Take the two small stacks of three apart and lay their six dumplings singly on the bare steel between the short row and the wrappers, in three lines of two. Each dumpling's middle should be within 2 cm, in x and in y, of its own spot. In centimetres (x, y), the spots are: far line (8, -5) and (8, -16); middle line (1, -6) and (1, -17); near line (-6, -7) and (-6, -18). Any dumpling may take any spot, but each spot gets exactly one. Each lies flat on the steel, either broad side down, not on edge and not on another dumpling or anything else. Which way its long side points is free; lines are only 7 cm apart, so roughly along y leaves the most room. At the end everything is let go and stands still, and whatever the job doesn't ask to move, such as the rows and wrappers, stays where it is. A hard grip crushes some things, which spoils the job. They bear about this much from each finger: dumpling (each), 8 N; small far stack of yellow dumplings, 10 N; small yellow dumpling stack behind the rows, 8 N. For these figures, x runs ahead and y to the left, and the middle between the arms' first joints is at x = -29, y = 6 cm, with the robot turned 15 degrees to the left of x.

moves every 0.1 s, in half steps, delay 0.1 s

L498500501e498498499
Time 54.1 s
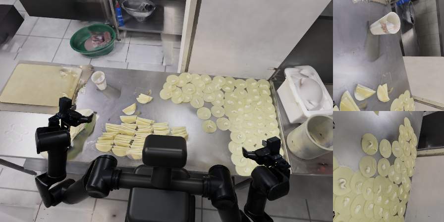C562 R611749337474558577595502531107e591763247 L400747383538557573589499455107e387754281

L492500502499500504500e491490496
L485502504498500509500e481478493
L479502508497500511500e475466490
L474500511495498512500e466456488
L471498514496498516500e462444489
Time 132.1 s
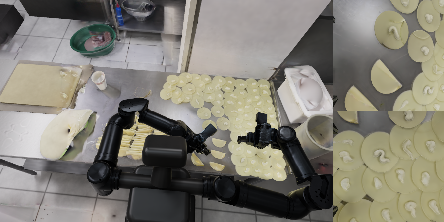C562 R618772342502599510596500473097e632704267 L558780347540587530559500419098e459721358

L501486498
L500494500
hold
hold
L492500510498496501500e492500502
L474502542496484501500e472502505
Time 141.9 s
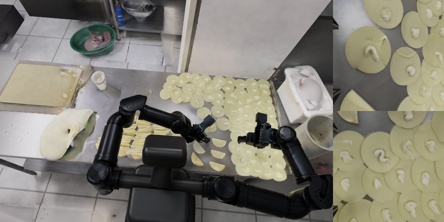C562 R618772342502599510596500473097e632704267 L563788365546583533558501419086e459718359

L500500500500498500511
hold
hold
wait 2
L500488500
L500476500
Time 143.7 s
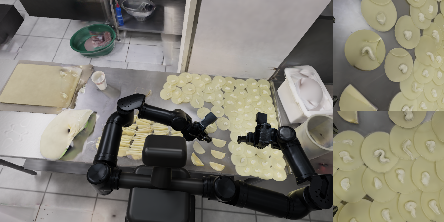C562 R618772342502599510596500473097e632704267 L563780364545583533559500419098e458717359

hold
hold
L480494520498492501500e485498504
L430480564493472504500e445492511
L368458612489448507500e400484512
L323440634489434507500e367476506
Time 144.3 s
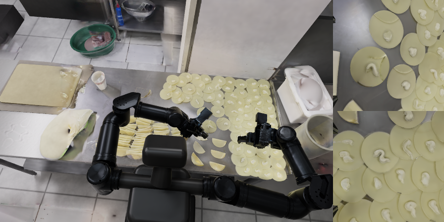C562 R618772342502599510596500473097e632704267 L552778372538585536570499428098e450717360

L306432618488434507500e360472496
L324438586489444507500e380474486
L385454549493464504500e422482486
L453478517498486501500e469492494
L492492502
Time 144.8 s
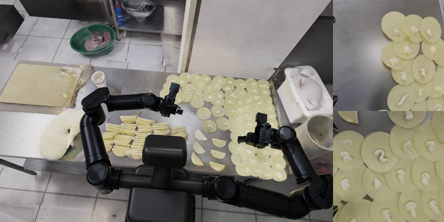C562 R618772342502599510596500473097e632704267 L514766394514591539594500466098e424712359

L502496499
hold
hold
hold
hold
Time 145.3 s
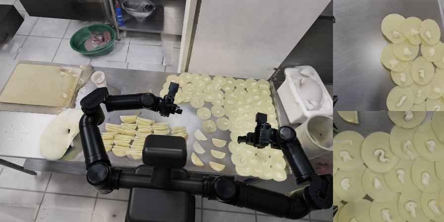C562 R618772342502599510596500473097e632704267 L513765394514591540594500466098e423712359

hold
hold
hold
hold
hold
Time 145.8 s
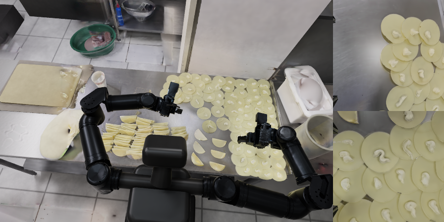C562 R618772342502599510596500473097e632704267 L513765394514591540594500466098e423711359

hold
hold
hold
hold
hold
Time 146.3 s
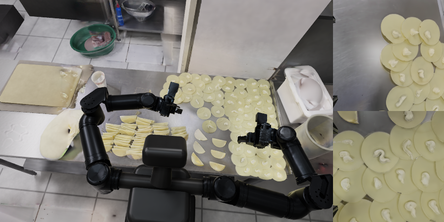C562 R618772342502599510596500473097e632704267 L513765394514591540594500466098e423711359

done
